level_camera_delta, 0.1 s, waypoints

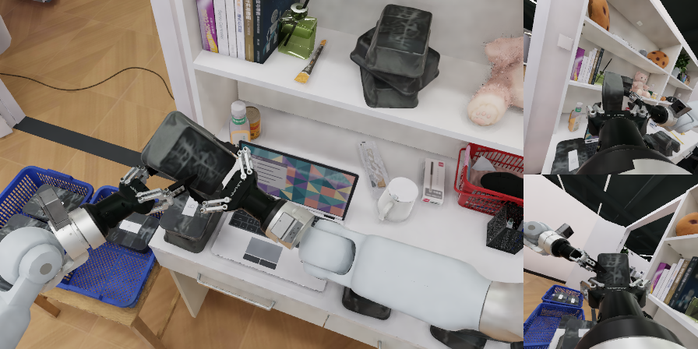R -122 629 466, -79 -9 61, 57 -45 68, 100. L -150 634 454, 76 3 65, 62 -31 -72, 81. Camera 1003, 0 82 57, 100 0 0

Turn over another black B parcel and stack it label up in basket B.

R501501500500500500459 L503499503500500500460
